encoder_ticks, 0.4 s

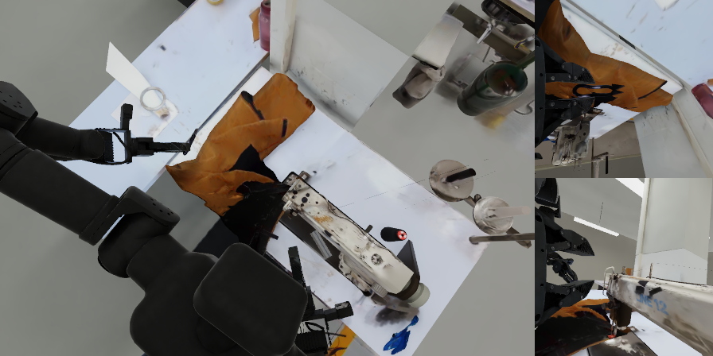R joints 65 -22 -5 -140 -82 30 34, 184 -49 216, 61 79 8, 14 -1 -99, 49. L joints -11 120 -86 -120 133 -4 -47, 208 429 139, 64 -50 -58, 29 -54 79, 27. Camera 169 36 1076, 15 12 -98, 65 -76 0
2789,1794,1991,458,1111,2388,2434,49,1920,3409,1071,683,3560,2000,1517,27

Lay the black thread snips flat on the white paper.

2789,1792,1992,458,1111,2385,2433,50,1936,3418,1149,797,3650,2073,1667,12
